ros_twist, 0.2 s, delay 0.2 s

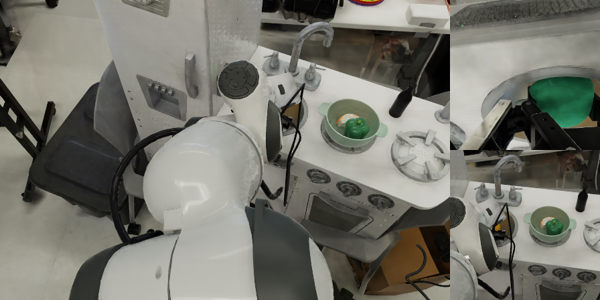R 731 -210 257, 34 -33 -88, 69 73 -1, 53. Camera 207 12 1034, 51 -11 -86, -21 -98 0

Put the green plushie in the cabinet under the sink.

twist: {linear: {x: -0.032, y: 0.026, z: 0.121}, angular: {x: 0.00, y: 0.00, z: 0.00}}
gripper: {position: 0.012}
